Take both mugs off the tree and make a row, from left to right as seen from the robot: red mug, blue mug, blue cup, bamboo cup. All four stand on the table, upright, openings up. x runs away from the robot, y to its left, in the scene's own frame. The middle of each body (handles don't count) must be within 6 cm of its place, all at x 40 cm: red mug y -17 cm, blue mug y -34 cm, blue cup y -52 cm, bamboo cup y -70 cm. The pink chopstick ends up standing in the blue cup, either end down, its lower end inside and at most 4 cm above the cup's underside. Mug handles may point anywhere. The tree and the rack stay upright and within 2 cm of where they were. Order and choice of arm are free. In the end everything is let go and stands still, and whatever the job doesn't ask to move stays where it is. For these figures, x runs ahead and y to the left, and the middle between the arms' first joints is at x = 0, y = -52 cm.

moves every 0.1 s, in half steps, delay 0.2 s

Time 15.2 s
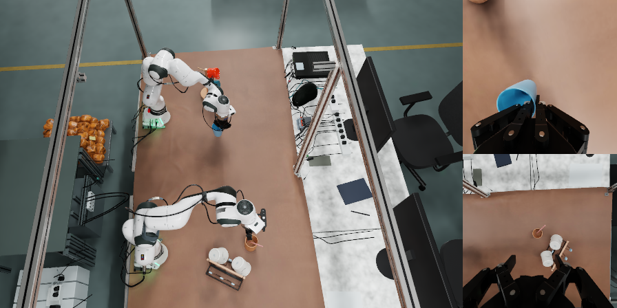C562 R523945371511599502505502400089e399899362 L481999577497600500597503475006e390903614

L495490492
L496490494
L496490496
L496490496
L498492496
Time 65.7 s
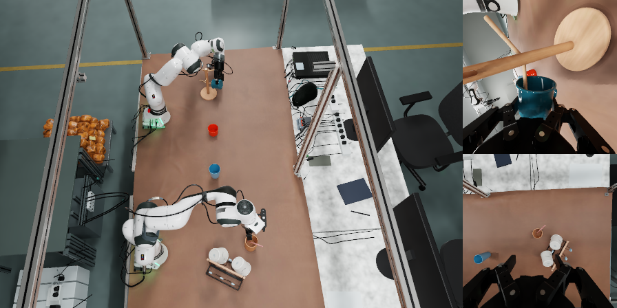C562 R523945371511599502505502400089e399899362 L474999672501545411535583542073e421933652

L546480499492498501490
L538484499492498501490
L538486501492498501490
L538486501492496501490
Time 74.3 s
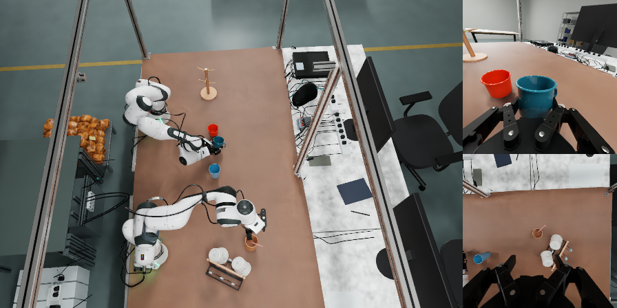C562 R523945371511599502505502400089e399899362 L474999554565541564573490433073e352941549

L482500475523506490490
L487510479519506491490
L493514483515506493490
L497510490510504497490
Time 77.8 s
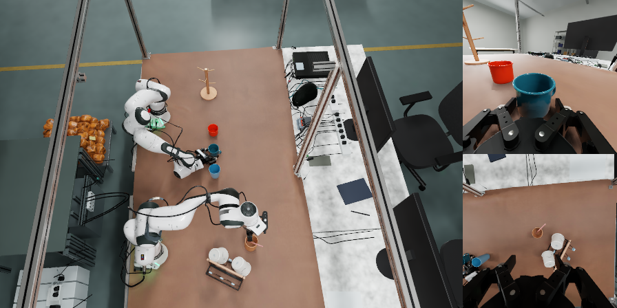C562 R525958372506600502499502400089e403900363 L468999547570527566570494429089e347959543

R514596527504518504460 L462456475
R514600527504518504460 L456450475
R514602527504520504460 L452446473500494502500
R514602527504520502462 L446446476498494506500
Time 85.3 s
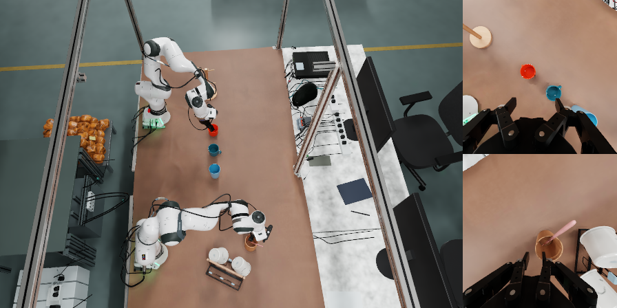C562 R533999383500600500459500409033e426911368 L458999564513598512568500427089e383905650

R516568501 L504500498
R518560501 L504498496
R518542503 L504496496
R516528503 L504496496
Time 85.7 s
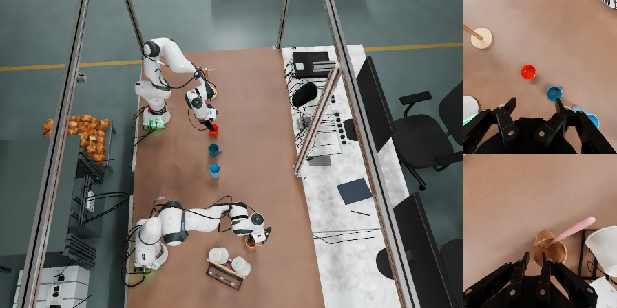C562 R533999383499600500459500409033e429913368 L458999565513598513568501427089e383905649

R516520503500498500466 L502496496
R516516503500498500466 L502496496
R516516503500498500468 L502496496
R516516503500498500484 L502496496
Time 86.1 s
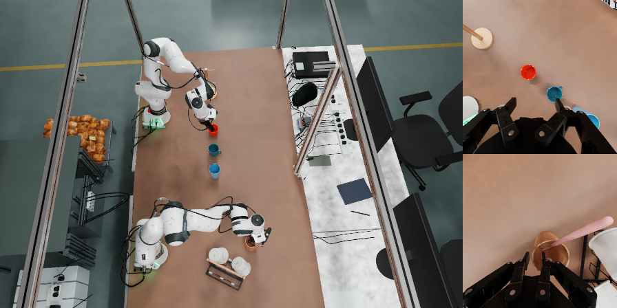C562 R533999383499600500459500409016e430914368 L458999565513598514568501427089e383905649

R514516503500498500491 L502496496
R514516503500498500491 L502496496
R514516503500498500491 L502496496
R514516503 L502496496
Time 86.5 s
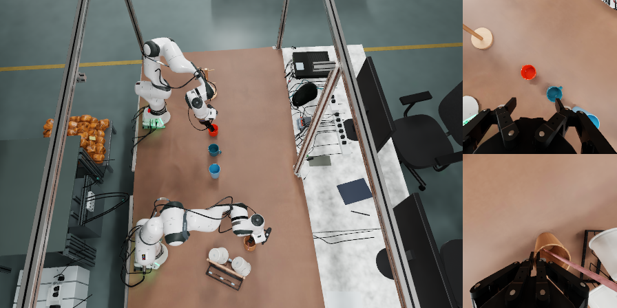C562 R533999383500600500459500409009e430914368 L458999565513598514568501427089e383905649

R514516503 L502496496
R514516503 L502498496
R512514503
R512496503
R510478503
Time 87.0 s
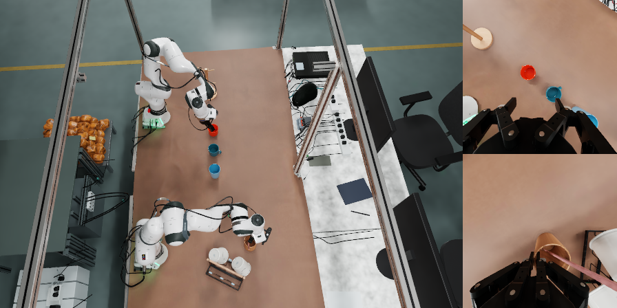C562 R533999383500600500459500409009e430914368 L458999564513598513569501427089e383905649

R510456503
R508436501
R502428500
R496424498
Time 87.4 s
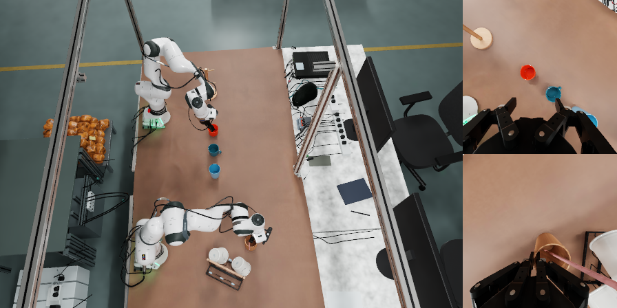C562 R535999384501600500460501409009e430914368 L458999564513598513568500427089e383905649

R490436497
R486448497
R484460495
R484468495
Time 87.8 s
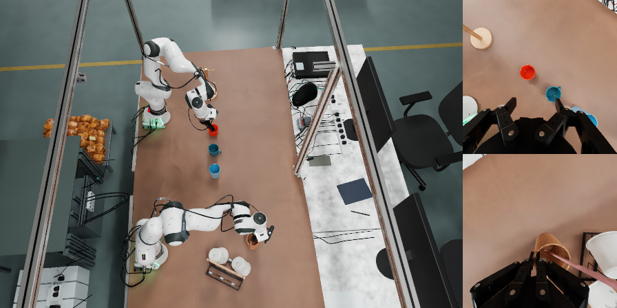C562 R537999384501600501460501409009e429914368 L458999564513598513568500427089e383905649

R484470495
R484470495
R484470495
R486472495
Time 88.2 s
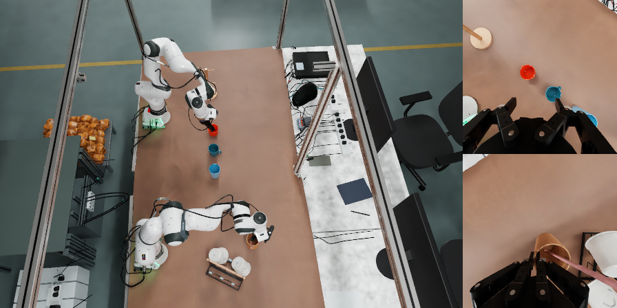C562 R536999384500600501460501408009e428913368 L458999564513598513568500427089e383905649

R490478495
R494488498
R494498498
R496502498
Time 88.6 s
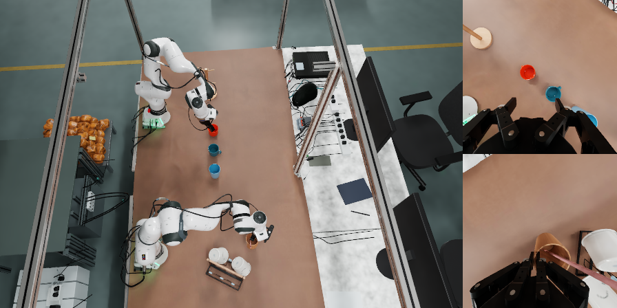C562 R535999384500600501460500408009e427912368 L458999564513598513568500427089e383905649

R496504498
R496504498
R496504498
R496504498
R496504498
R496504498
R496504498
R496504498
R496502498
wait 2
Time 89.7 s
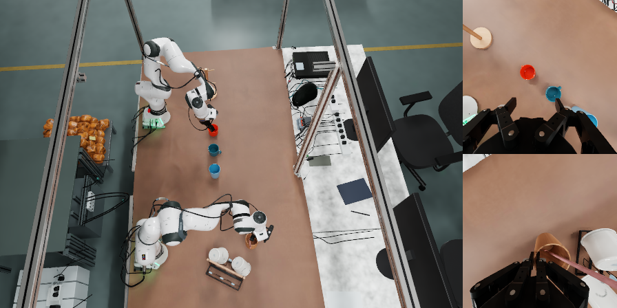C562 R535999383499600500460500408009e427912368 L458999564513598513568500427089e383905649

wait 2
R491496515498506502491
R480492531498512502491
R462488555498522504491
R449484571496530506491
R451484565496528506491
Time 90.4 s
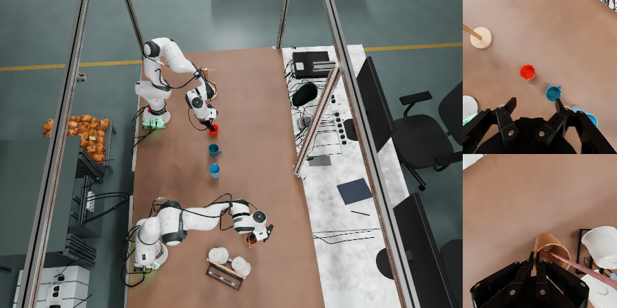C562 R533999386498600500457500410009e426911369 L458999564513598513568500427089e383905649

R447484566496530506491
R447486564496532506491
R443486568494536506491
R456490551496528504491
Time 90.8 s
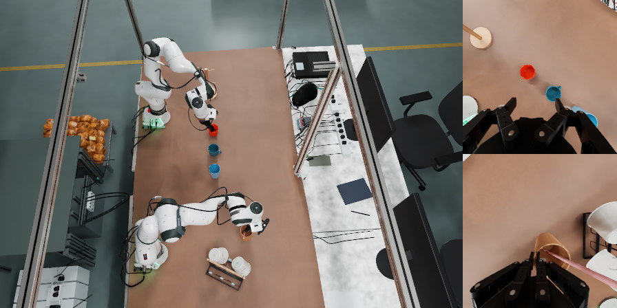C562 R526999398495600499445497416009e423910372 L458999564513598513568500427089e383905649

R454490555496528504491
R452490559496530504491
R445490568494536506491
R454490559496528504491
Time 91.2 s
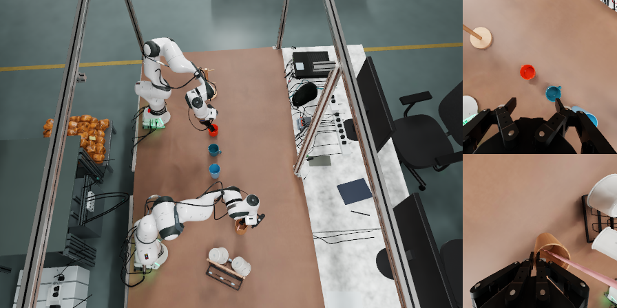C562 R518999408492600498433494426009e420909374 L458999564513598513568500427089e383905649

R453492563496530504491
R451494565496532504491
R445494570496536504491
R454494559496530502491
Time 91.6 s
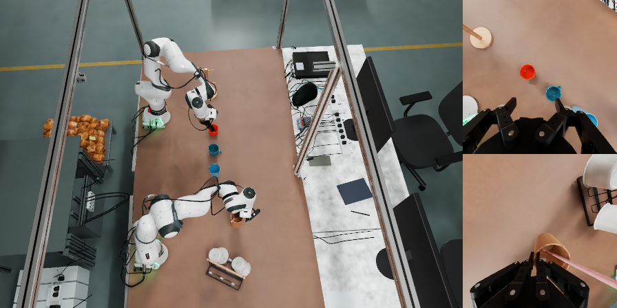C562 R513999416491600497425491435009e418908376 L458999564513598513568500427089e383905649

R451496563498530502491
R449498565498532502491
R443500574498536502491
R454500561498530500491
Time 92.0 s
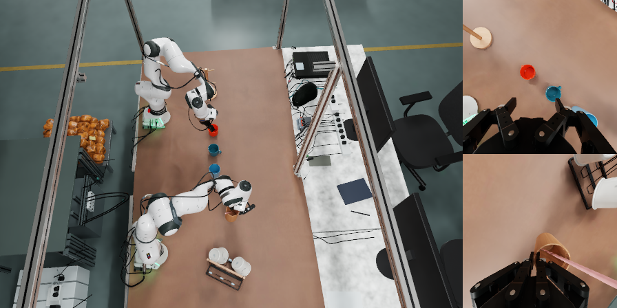C562 R506999426489599497417489446009e416908379 L458999564513598513568500427089e383905649

R451504565498532498491
R451506567500534498491
R447510574500538496491
R458506561502530496491
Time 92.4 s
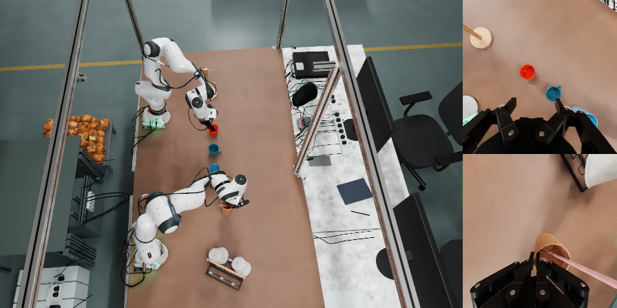C562 R499999435488599496410488458009e414907381 L458999564513598513568500427089e383905649

R455510563502530494491
R453514565503532492491
R453516565503532492491
R451520563505530490491
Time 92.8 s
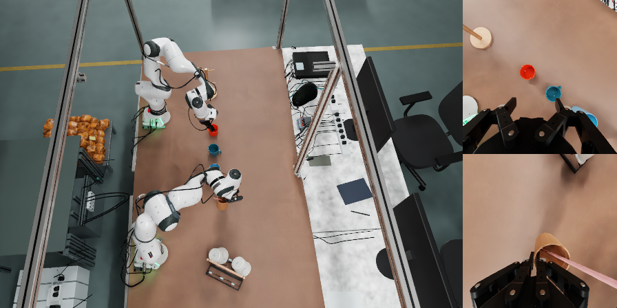C562 R492999445490599497405490471009e413907383 L458999564513598513568500427089e383905649

R458522555505526490491
R465522544505522490491
R474522530505518492491
R485522519502514494491
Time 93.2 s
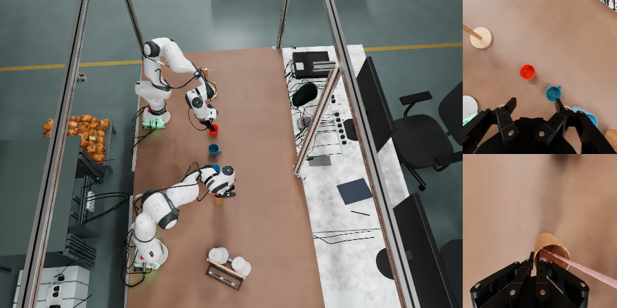C562 R485999454494600500402494482009e411907385 L458999564513598513568500427089e383905649

R491520511502510494491
R495518510502508496491
R497518510500506496491
R499520512500506496491
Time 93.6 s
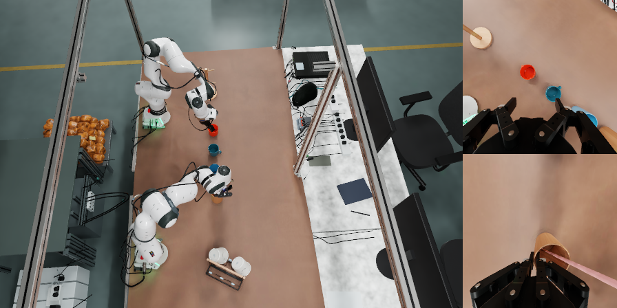C562 R483999455495600501401496486009e410907385 L458999564513598513568500427089e383905649

R501522514500506496491
R503524514
R505520512
R507518513
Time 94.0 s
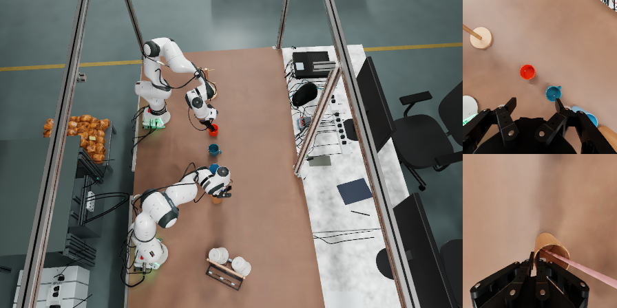C562 R482999455496600501401496487009e410907385 L458999564513598513568500427089e383905649

R509514515
R509514515
R509514515
R509514515
R509514515
R509514515
R507512513
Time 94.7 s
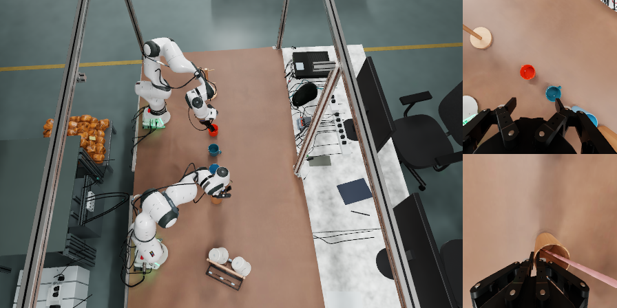C562 R482999455496600502401496487009e410907386 L458999564513598513568500427089e383905649

R507508509
R510504505
R510500503
R510500503
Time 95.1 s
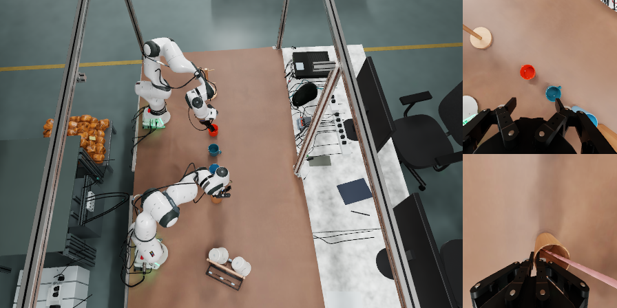C562 R482999456497600502401497489009e411907386 L458999564513598513568500427089e383905649

R510500503
R510500503
R510500503
R510500503
R510500503
R506500502
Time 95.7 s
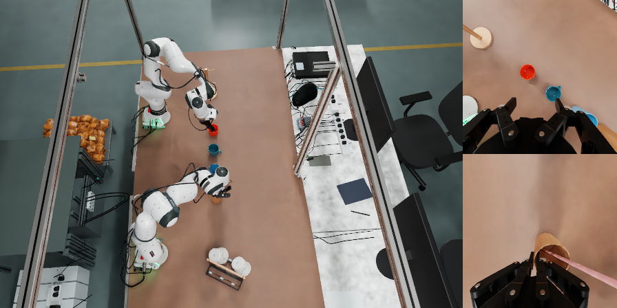C562 R482999456497600501401497489009e411908386 L458999564513598513568500427089e383905649

hold
hold
hold
hold
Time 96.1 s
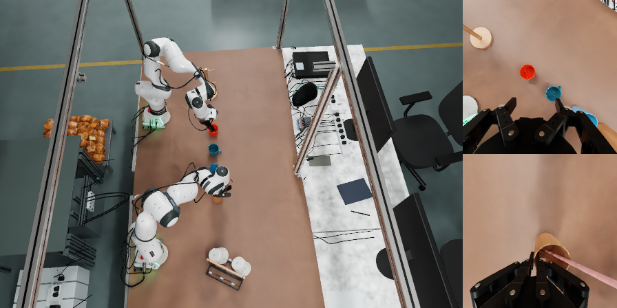C562 R483999456498600501401498489009e412908387 L458999564513598513568500427089e383905649

R500500498500500502521
R500500498500500502521
R500500498500500502521
R500500498500500502510
hold
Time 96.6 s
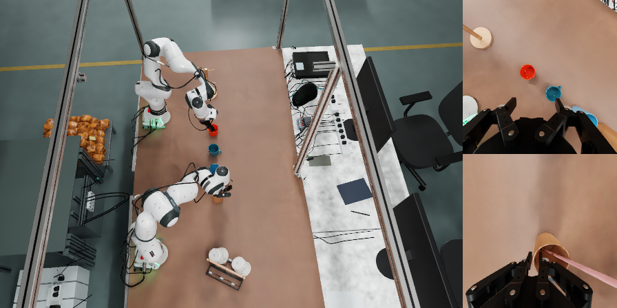C562 R483999457498600502401498489030e412908387 L458999564513598513568500427089e383905649

R498500496
R496500496
R496500498
R496500498
R496498498
R496498498
R496482498
R496464498
R494442498500496502500
R492426495
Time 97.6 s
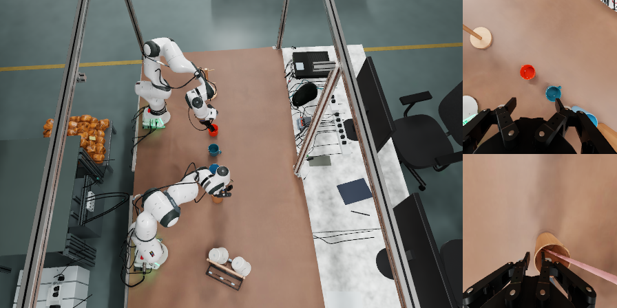C562 R484999457497600501401498489030e412908386 L458999564513598513568500427089e383905649

R483424491500484500500
R475428486500474500500
R469440482500460500500
R465450481500452498500
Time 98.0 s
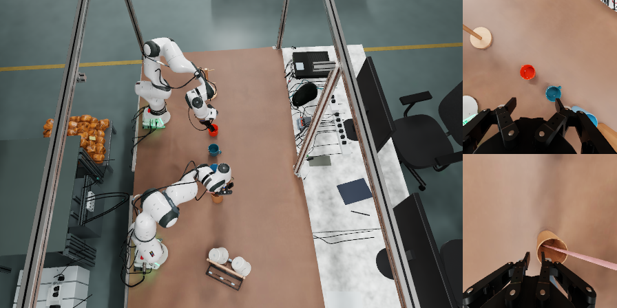C562 R484999458497600501401497485030e410907385 L458999564513598513568500427089e383905649

R463456479500446498500
R462462477500442498500
R460464473500442498500
R458464471500442498500
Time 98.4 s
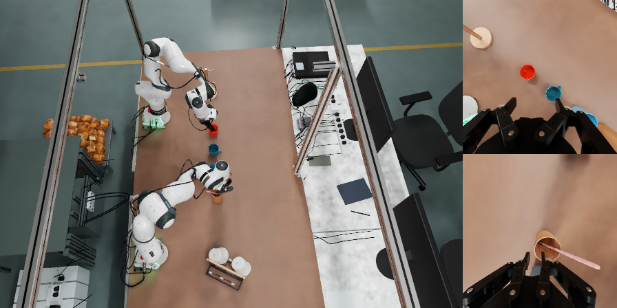C562 R481999459497600501409498458030e406905383 L458999564513598513568500427089e383905649

R458466469500442498515
R458466469500440498515
R458466471500440498514
R458466471500440498500
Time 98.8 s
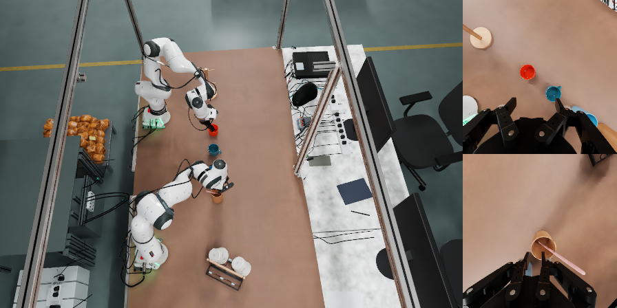C562 R479999458498600500422498437043e404903381 L458999564513598513568500427089e383905649

R458466471500442498500
R458468471500442498500
R456468471500442498500
R456468471500440498500
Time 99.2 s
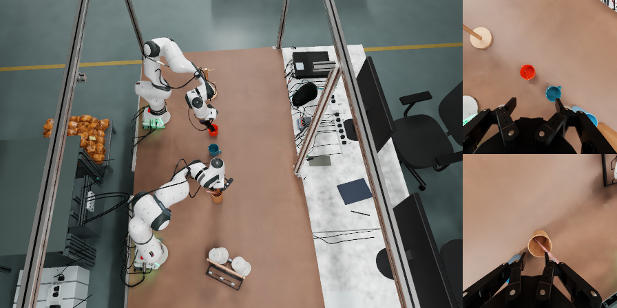C562 R475999458498600500444499417045e401902380 L458999564513598513568500427089e383905649

R456468471500440498500
R454466473500440498500
R454466473500442498500
R452466473500442498500
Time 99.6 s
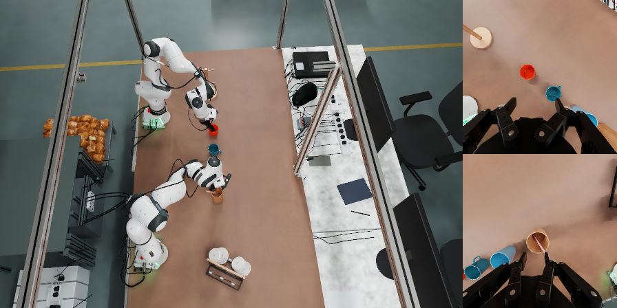C562 R472999457499600499470499405045e398901378 L458999564513598513568500427089e383905649

R450466472502442498500
R448466474502444500500
R448466474502448500500
R447468478502452500500
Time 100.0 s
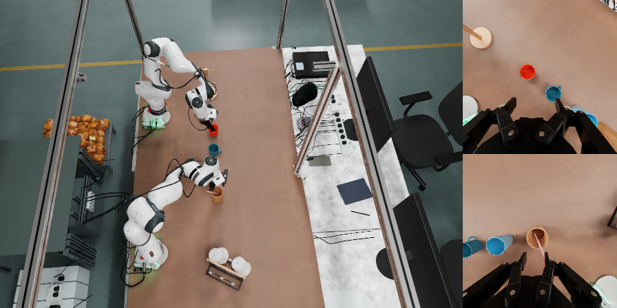C562 R469999456500600499497499400045e394900376 L458999564513598513568500427089e383905649

R449470480502458500500
R449474482504464500500
R453478481504470500500
R457480481504474502500
